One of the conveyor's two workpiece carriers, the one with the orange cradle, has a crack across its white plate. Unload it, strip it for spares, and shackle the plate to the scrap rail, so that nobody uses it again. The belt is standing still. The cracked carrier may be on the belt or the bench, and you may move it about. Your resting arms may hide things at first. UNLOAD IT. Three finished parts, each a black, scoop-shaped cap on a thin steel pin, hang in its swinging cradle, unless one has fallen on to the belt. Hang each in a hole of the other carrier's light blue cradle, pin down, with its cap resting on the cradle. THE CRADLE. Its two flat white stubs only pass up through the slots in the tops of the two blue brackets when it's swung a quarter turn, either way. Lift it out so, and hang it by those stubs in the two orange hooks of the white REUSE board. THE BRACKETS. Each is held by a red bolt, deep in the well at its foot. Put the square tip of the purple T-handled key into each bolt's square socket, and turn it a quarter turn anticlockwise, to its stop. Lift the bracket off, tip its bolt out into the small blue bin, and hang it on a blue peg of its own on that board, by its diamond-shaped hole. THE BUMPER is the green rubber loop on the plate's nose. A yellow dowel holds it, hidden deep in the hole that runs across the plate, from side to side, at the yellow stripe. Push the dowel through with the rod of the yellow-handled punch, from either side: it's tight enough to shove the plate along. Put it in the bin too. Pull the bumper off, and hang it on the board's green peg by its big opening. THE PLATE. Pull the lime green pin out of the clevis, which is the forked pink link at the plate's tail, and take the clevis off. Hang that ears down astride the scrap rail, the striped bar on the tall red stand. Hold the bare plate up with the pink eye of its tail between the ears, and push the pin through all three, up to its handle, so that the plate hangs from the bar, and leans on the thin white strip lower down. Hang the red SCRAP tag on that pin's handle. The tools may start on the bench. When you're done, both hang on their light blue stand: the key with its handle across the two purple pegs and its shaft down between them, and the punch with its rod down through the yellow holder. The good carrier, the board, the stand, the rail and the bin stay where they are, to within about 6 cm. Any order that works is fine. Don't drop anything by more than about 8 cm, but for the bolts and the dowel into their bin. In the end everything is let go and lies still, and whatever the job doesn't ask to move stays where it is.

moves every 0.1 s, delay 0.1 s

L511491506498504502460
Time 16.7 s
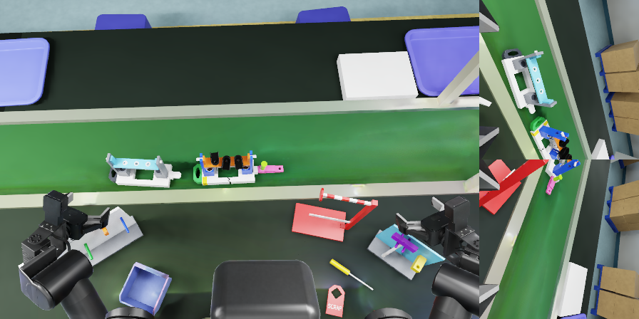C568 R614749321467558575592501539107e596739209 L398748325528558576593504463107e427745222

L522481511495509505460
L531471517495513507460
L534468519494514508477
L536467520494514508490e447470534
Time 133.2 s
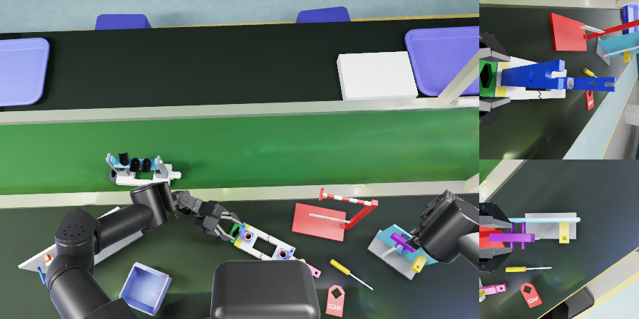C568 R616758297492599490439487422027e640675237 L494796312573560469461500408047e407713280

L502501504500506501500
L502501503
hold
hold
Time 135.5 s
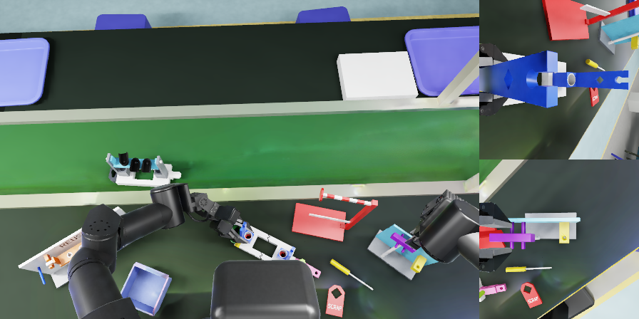C568 R616758297492599490439487422027e640675237 L504802308570561463454499411029e415717283

L500467501
L500477502
L500490503
L501497501
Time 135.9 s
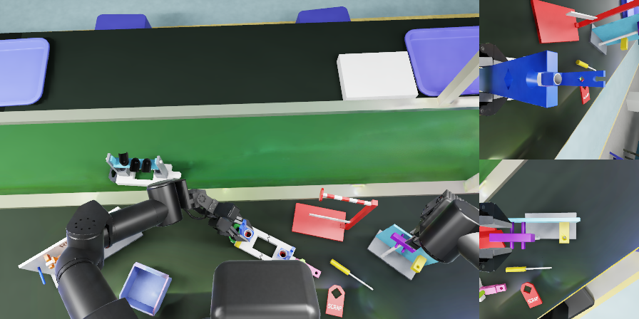C568 R616758297492599490439487422027e640675237 L504795308570561463454500411029e411713284

L501498501
L501498501
L500498501
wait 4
L500500499501499499490e498501498
L498502497501495497490e492504490
L493505494501490494490e484509479
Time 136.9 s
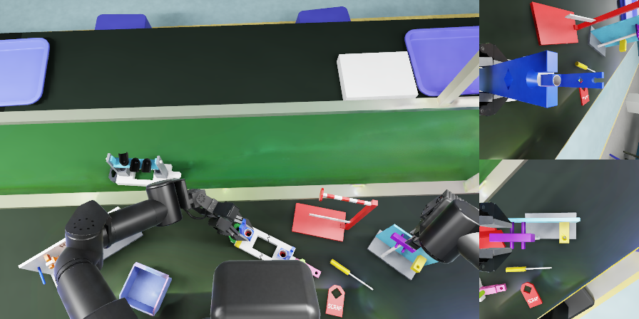C568 R616758297492599490439487422027e640675237 L504794308572561465456501410029e410713282

L486508491501485492490e476512468
L477509489502480491490e470510459
L468507488503477492490e466506452
L458505486504476494490e464499447
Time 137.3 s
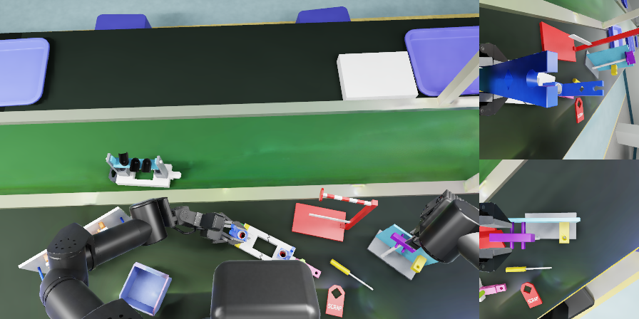C568 R616758297492599490439487422027e640675237 L498795307584552487479510403029e400716269

L450501486505476495490e465491446
L444497484505477497490e467483448
L442492483506479499490e470475453
L445486481507482500490e474468461
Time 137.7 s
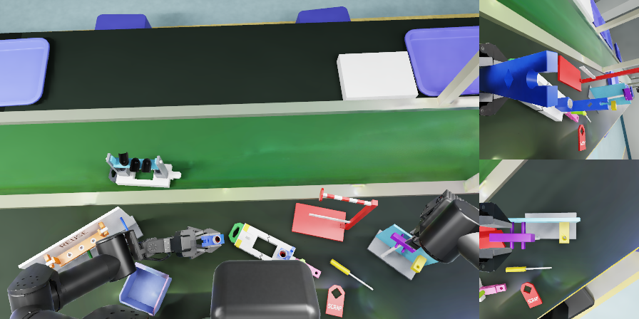C568 R616758297492599490439487422027e640675237 L477794304586545523515521403029e387712249

L450483481506485501490e478466469
L459482483505489502490e483466477
L469483485505492502490e488470485
L479485488504495501490e492477491
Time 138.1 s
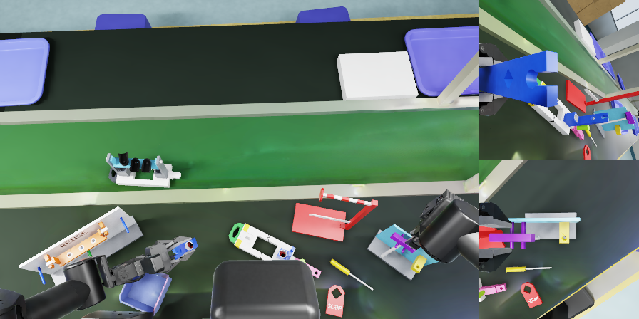C568 R616758297492599490439487422027e640675237 L459786299579543545534531411029e379699238

L488492491e495486496
L496497495e498494498
L500499498
hold
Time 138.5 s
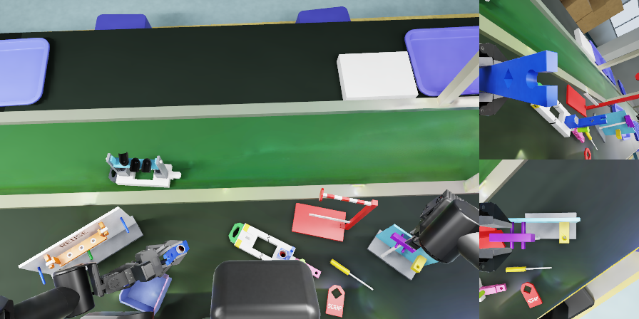C568 R616758297492599490439487422027e640675237 L454783296577542548536533413029e377694236

hold
hold
L499501500501498500490e500500499
L496503502504496501490e501503497
L491506502507493501490e501506493
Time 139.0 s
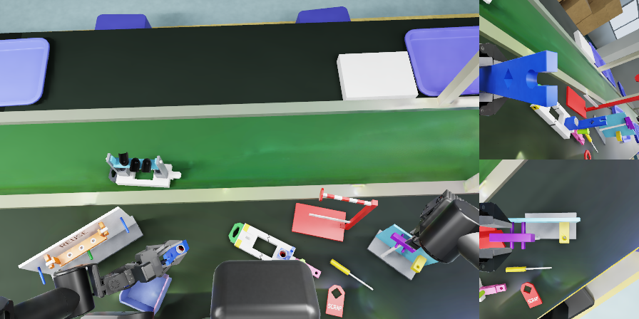C568 R616758297492599490439487422027e640675237 L454783297576541550538535414029e377694235

L485508502509489501490e502509489
L479510498510486502490e503510484
L473509494511484502490e503510480
L467508487512483502490e503509477
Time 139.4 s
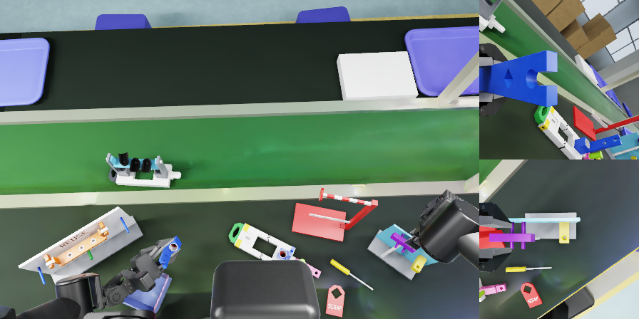C568 R616758297492599490439487422027e640675237 L447784299565533569550549429029e378697231

L462505482512484503490e503506475
L459502478511484504490e503502474
L459498475510485504490e503499475
L464498474508488504490e502497477
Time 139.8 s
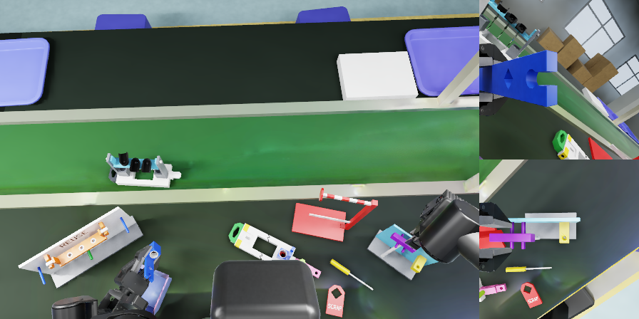C568 R616758297492599490439487422027e640675237 L431783293545519587562564454029e379699222

L470498478506491504490e502496482
L481498485503495502490e501497489
L492500493e500498495
L498501498
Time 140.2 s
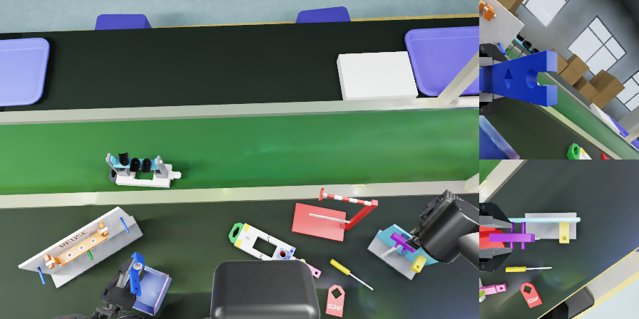C568 R616758297492599490439487422027e640675237 L421782286535514593563570466029e380698216

hold
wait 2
L499500500506502517490
L500500500512505533490
L503498499513506536490
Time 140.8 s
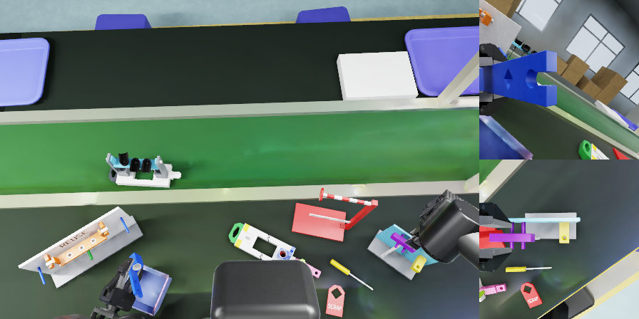C568 R616758297492599490439487422027e640675237 L420782286534514593549582470029e380697216

L502499498513506536490
L502499497514506536490
L501499498514505536490
L501500498511503529490
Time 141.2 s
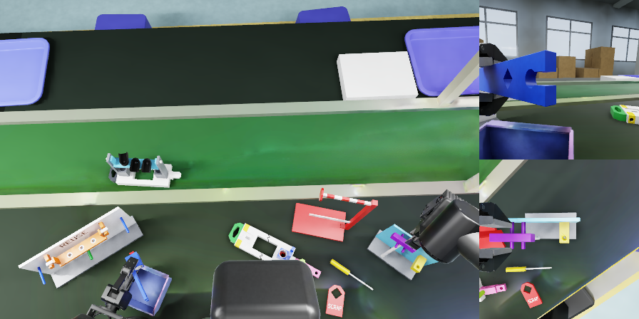C568 R616758297492599490439487422027e640675237 L420782287535514593486599491029e379694216

L502500498508502522490
L501500499508503521490
L501500500509503521490
L499501500509502522490
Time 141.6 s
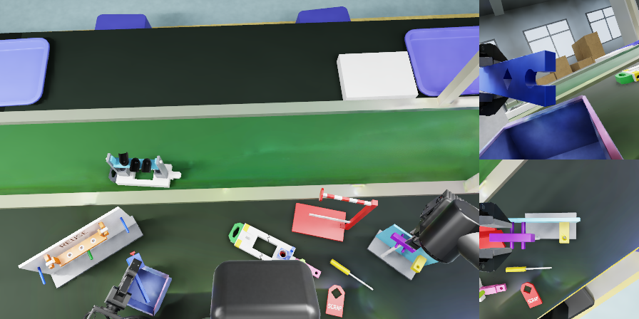C568 R616758297492599490439487422027e640675237 L421782286535514593457590502029e381697212

L499500500509502522490
L499501499508503522490
L498501499508503522490
L498501500507502517490
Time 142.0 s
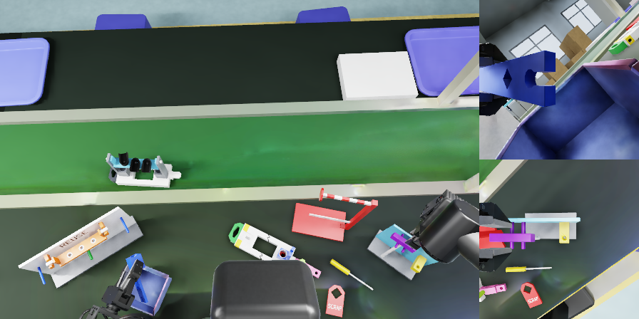C568 R616758297492599490439487422027e640675237 L421782286535514593430569516029e383701209

L499501500505501512490
L499500500504501511490
L499500500504501511490
L499501500503501506490
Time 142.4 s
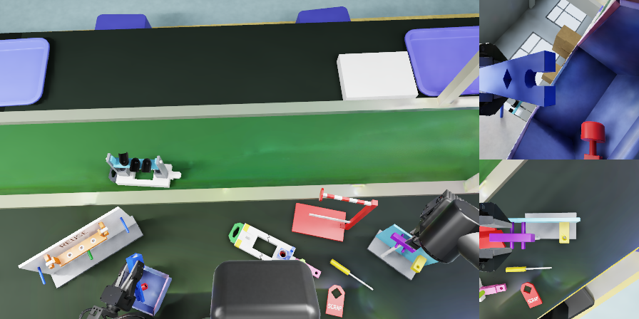C568 R616758297492599490439487422027e640675237 L421782286534514593418553522029e385704208

hold
L499500500497498492490
L500500500494497484490
L503498499493498481490
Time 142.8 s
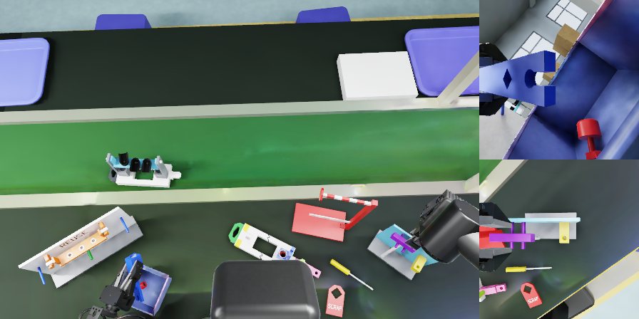C568 R616758297492599490439487422027e640675237 L420783286533514593421557520029e385704208

L501498500493498481490
L501498500490496474490
L502498500487495466490
L503496501487495463490
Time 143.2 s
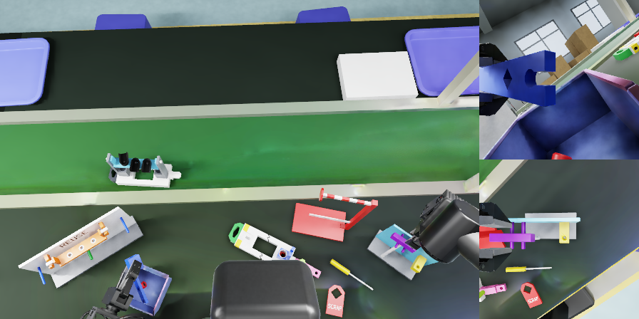C568 R616758297492599490439487422027e640675237 L420783286533515593447584506029e382699211

L501497501487495464490
L501498501487496464490
L501498501487496464490
L498499501487495464490
